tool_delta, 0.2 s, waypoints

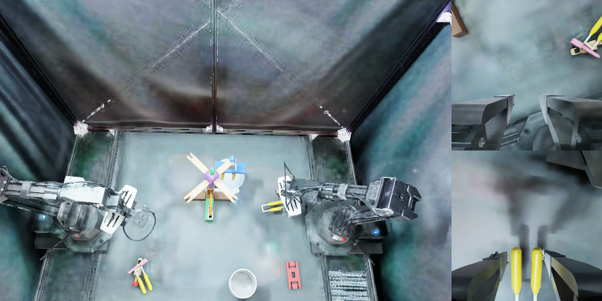R 265 1191 338, 1 100 0, 20 0 -98, 35. L -288 1036 254, 14 99 0, -40 5 -92, 29. Camera 1228, 3 90 43, 100 -3 0

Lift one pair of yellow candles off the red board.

R499499509500500500465 L500500499500502499501
